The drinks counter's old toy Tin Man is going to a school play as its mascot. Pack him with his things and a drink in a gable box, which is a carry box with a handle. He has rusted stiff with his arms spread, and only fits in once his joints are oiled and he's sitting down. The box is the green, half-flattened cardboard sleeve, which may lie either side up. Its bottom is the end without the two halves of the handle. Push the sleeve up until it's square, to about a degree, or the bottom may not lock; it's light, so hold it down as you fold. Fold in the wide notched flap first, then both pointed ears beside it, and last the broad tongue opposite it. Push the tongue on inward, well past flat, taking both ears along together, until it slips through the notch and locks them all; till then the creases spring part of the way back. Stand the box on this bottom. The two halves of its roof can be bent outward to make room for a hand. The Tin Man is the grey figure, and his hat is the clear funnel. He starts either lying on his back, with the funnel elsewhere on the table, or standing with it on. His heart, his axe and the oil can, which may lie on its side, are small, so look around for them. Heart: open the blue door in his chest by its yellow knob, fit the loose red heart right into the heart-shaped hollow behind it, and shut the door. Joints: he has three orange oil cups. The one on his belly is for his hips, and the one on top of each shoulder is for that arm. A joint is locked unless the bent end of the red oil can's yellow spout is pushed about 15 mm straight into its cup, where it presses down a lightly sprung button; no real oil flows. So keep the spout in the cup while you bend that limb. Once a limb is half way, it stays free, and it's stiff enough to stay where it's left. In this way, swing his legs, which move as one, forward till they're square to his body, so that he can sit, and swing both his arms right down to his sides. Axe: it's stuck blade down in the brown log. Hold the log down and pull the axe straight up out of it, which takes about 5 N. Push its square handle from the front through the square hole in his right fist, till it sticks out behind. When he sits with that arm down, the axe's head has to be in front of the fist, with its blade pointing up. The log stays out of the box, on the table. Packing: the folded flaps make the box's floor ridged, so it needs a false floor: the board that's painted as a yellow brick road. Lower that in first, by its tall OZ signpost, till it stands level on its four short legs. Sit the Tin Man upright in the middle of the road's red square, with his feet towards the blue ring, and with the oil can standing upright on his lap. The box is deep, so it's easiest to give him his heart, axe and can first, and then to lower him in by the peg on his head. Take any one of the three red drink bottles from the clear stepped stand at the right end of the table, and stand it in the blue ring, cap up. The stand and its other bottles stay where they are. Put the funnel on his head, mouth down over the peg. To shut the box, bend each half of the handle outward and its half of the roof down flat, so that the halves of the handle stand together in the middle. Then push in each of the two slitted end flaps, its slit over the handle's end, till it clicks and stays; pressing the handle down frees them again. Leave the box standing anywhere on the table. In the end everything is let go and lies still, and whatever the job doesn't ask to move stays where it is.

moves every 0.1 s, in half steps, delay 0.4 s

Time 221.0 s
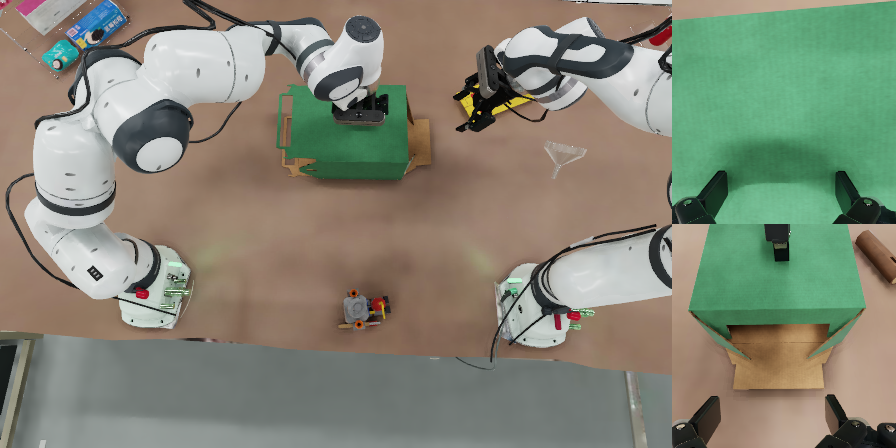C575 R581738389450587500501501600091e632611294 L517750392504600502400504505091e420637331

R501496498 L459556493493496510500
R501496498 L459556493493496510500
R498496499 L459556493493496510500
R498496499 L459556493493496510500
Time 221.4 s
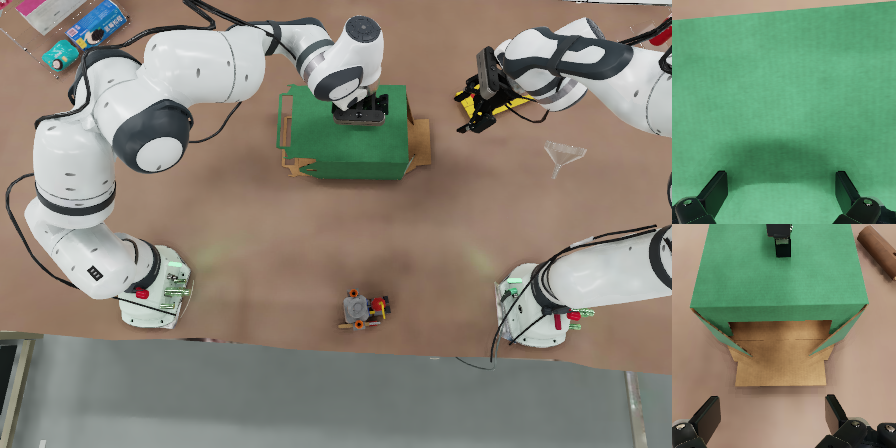C575 R581738389450587500501501600091e632611294 L517750392504600502400504505091e420637331

L459556493493496510500
L459556493493496510500
L459556493493496510500
L459556493493496510500
R485526500501500494500 L459556493493496510500
R473554501500500485500 L459556493493496510500
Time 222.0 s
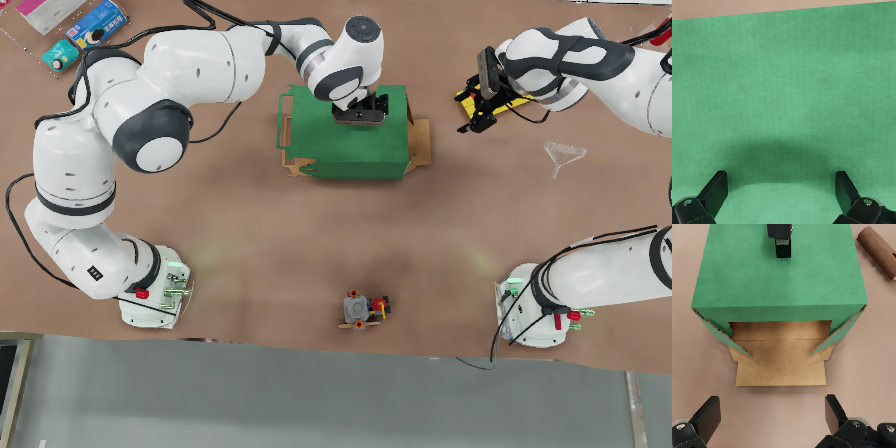C575 R581738388450587500501501600091e632611293 L517750392504600502400504505091e420637331

R474558504501502483500 L459556493493496510500
R467578510503502479500 L459556493493496510500
R463590514503502477500 L459556493493496510500
R469580517502502481500 L459556493493496510500
R463584519503500479500 L459556493493496510500
R459588524503500477500 L459556493493496510500
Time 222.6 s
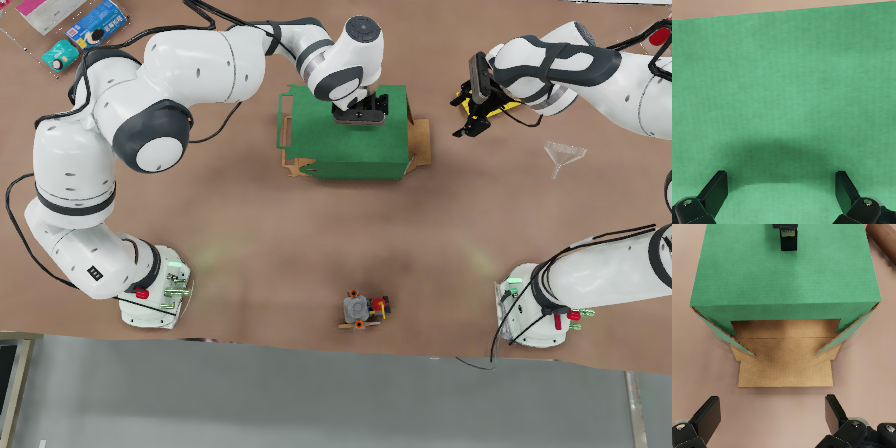C575 R578743387456590499501502600091e630612296 L517750392504600502400504505091e420637331

R465574526504502482500 L459556493493496510500
R460580526504502482500 L459556493493496510500
R465578526504502482500 L459556493493496510500
R466576527504502482500 L459556493493496510500
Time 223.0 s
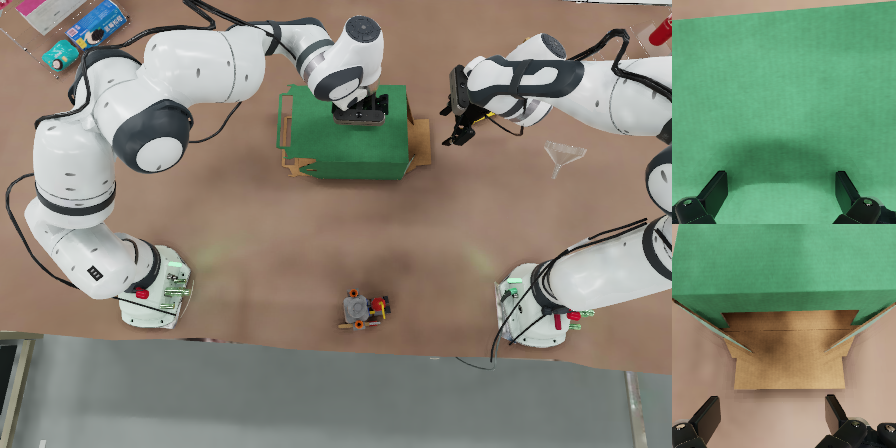C575 R574753386465594498500502600091e625614302 L517750392504600502400504505091e420637331

R472560525503502488500 L459556493493496510500
R476556525505502489500 L459556493493496510500
R484550526504500491500 L459556493493496510500
R489548526504500491500 L459556493493496510500
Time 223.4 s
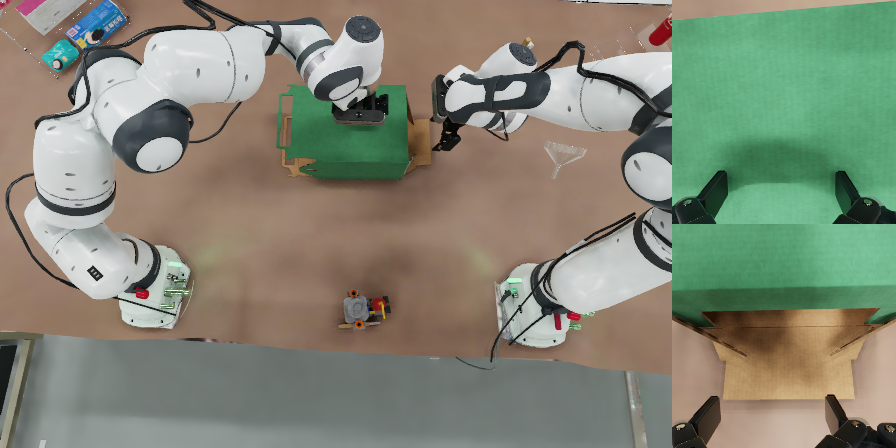C575 R570762386474597498501502600091e621617309 L517750392504600502400504505091e420637331

R489544526504500491500 L459556493493496510500
R490542524506502492500 L459556493493496510500
R490540524505502493500 L459556493493496510500
R490538522505502493500 L459556493493496510500
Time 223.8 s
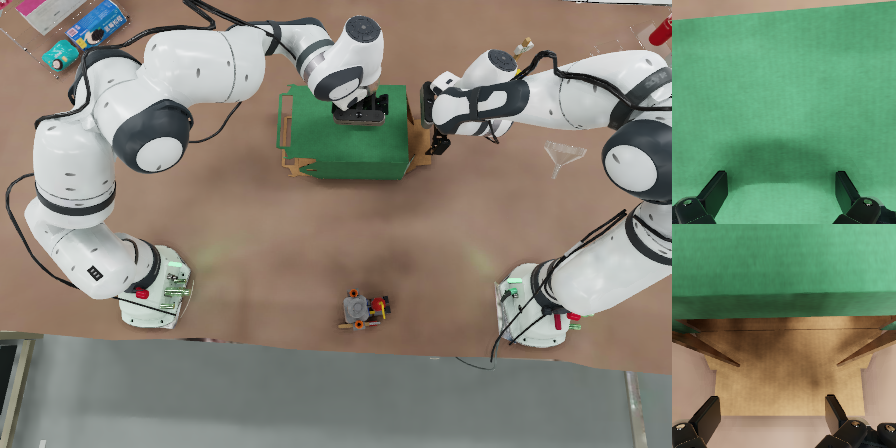C575 R567768386479598498500502600091e617620313 L517750392504600502400504505091e420637331

R492536523505500493500 L459556493493496510500
R492534523505500493500 L459556493493496510500
R493528521504500495500 L459556493493496510500
R493524521 L459556493493496510500
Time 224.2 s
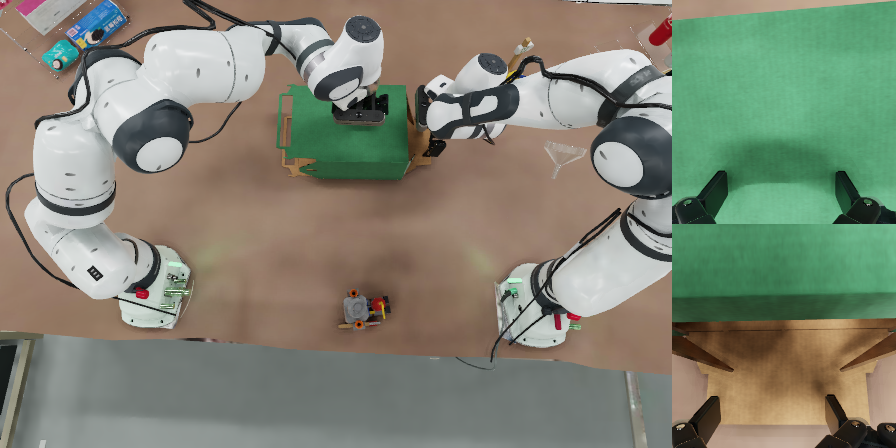C575 R566772386482598498501502600091e615622315 L517750392504600502400504505091e420637331

R495520522 L459556493493496510500
R497518521 L459556493493496510500
R497516521 L459556493493496510500
R496516518 L459556493493496510500
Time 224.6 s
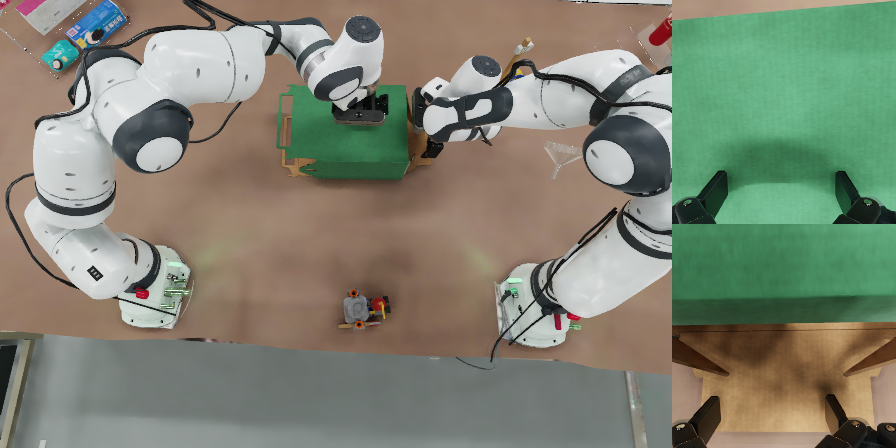C575 R566774386483599498501502600091e613623317 L517750392504600502400504505091e420637331

R496516518 L459556493493496510500
R496516518 L459556493493496510500
R496516518 L459556493493496510500
R496516518 L459556493493496510500
R495516515 L459556493493496510500
R497512512 L459556493493496510500
R497508507 L459556493493496510500
R498502504 L459556493493496510500
